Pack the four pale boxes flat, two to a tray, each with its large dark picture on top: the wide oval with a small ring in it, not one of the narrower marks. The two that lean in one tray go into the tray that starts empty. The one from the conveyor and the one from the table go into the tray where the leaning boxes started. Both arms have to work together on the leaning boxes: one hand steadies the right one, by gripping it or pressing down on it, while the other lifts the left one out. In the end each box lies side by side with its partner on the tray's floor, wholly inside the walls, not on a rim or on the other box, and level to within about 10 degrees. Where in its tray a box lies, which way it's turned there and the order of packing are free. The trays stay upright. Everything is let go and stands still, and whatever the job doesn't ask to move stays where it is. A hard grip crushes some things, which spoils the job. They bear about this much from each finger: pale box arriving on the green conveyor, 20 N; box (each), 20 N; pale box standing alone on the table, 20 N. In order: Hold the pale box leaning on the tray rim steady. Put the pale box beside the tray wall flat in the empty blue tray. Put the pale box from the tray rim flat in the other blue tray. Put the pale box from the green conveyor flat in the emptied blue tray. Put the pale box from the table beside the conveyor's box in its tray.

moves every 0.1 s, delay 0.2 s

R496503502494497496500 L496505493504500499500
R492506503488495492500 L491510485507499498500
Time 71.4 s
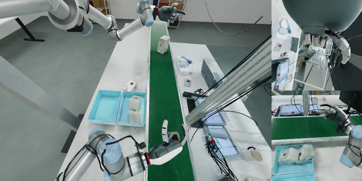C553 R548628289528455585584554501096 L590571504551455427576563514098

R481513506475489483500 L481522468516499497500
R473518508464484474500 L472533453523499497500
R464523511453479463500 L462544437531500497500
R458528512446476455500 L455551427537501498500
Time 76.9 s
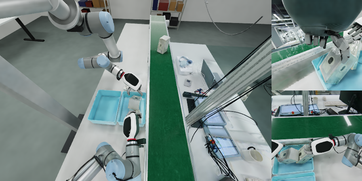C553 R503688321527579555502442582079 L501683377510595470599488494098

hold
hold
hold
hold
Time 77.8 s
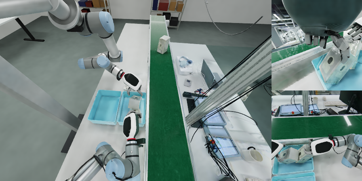C553 R503688321527579555503442581072 L501684377510595470599488495098

R500501500500500500492 L498515487
R500500500500500500492 L500514487
R500500500500500500492 L504511487500501501500
L508508489500503503500
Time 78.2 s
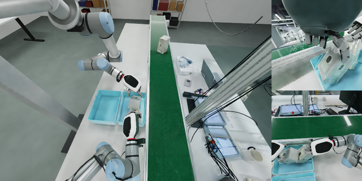C553 R503688321527579555503442581072 L501687375511594469599487496098

L508507490501507506500
L506507490502510509500
L503509489503510510500
L501511488503510510500
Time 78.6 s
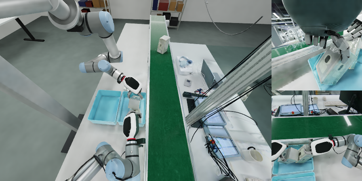C553 R503688321527579555503442581072 L503689372507595469599490492098

L500509490502508509489
L500507491502507508489
L500504494501505505489
L500501497501503503500
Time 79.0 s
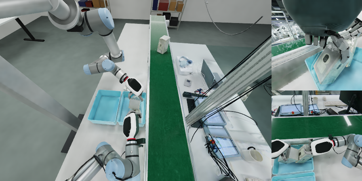C553 R503688321527579555503442581072 L503692370497596471599499484086

L500500498500502502493
L500499499
L500498499500501501492
L499498499500500500492
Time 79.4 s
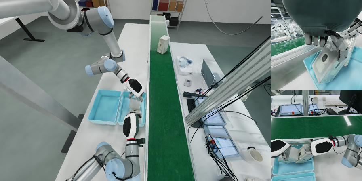C553 R503688321527579555503442581072 L503692369493596472598501482082

L500491499500500500492
L500485499
L499474499
L499465500
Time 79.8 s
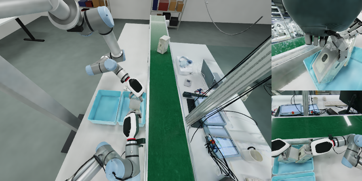C553 R503688321527579555503442581072 L503691369493596472598502481082

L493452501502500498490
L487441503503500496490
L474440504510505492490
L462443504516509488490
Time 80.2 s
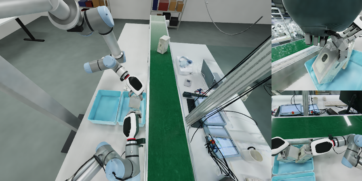C553 R503688321527579555503442581072 L502682369494596473598501481082

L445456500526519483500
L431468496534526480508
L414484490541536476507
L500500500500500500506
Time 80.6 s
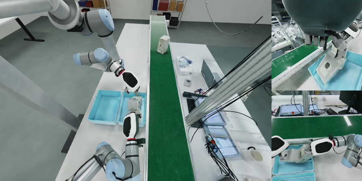C553 R503688322527579555503442581072 L492670369502599488596495471059

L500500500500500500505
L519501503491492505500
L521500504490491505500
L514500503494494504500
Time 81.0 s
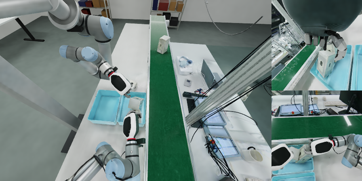C553 R503688322527579555503442581072 L483669367509600502591492459060

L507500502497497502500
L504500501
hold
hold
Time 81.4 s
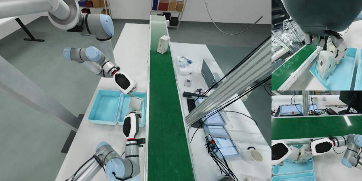C553 R503688322527579555503442581072 L487669368506600497593493464060

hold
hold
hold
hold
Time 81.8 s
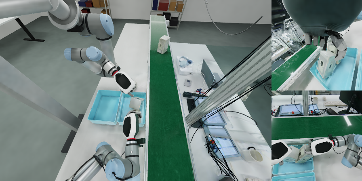C553 R503688322527579555503442581072 L487669368506600497593493464060

L506504504496498500532
L512508508493495501532
L528516519484491502521
L542522529477486503507
L549527534472485504505
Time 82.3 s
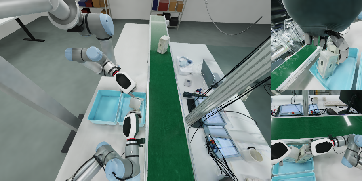C553 R503688322527579555503442581072 L489670369506600493594492467088

L553529536469484505500
L546527530471487504500
L538526524475489503500
L524522511482493502500
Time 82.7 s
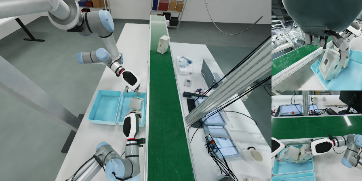C553 R503688322527579555503442581072 L500677377505596471598489481089

L512520501489496501500
L505514497494498501500
L502509496497499500500
L500505497
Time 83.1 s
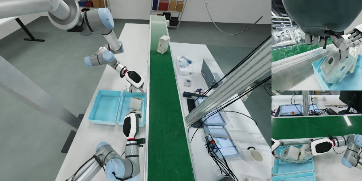C553 R503688322527579555503442581072 L506682379505591458599489488089

L500503498
hold
hold
hold
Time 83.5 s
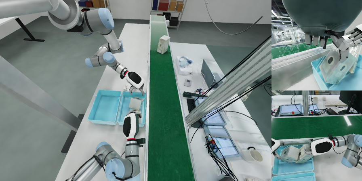C553 R503688322527579555503442581072 L506684378505590457599488488089

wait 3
L499503497
L497507493500498500500
L495511488
L494513484
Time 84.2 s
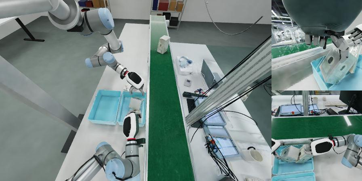C553 R503688322527579555503442581072 L506685378506590457599488489089

L496513483
L498512484
L504509486501501500500
L509506487
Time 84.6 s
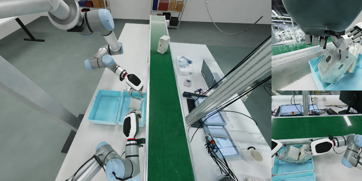C553 R503688322527579555503442581072 L505687375506590457599488490089

L510504489502505504500
L511503490502509507500
L508504490503511509500
L505505491503512509500
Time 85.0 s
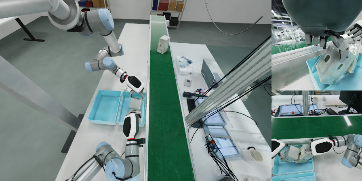C553 R503688322527579555503442581072 L506689372504591458599490488089

L498507491503511508500
L493508491503509507500
L492507492502508506494
L494505493502507505494
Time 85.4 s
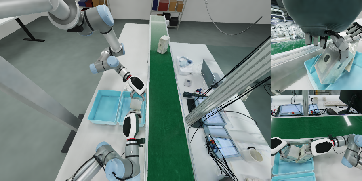C553 R503688322527579555503442581072 L507691370493592461598498478089

L496503496501505504491
L498500497501503503494
L499499498500502502493
L500498499
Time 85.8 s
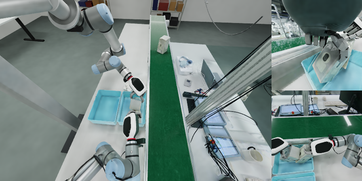C553 R503688322527579555503442581072 L506692368488592462596502473082

L500497499500501500492
L500497499500500500492
L500490499500500500492
L500484499
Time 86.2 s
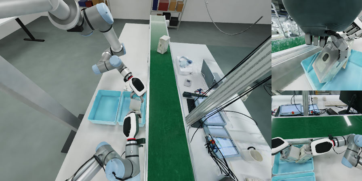C553 R503688322527579555503442581072 L505692368487592463596503472082

L499472499
L499462500
L489449503502500495490
L481439506505499490490
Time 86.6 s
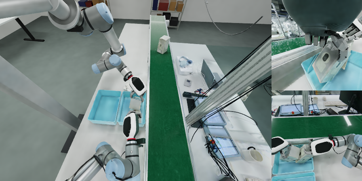C553 R503688322527579555503442581072 L505688368487592463596503472082

L473442508512502480490
L467449508519506473490
L460462505529511464490
L455472501538516458490
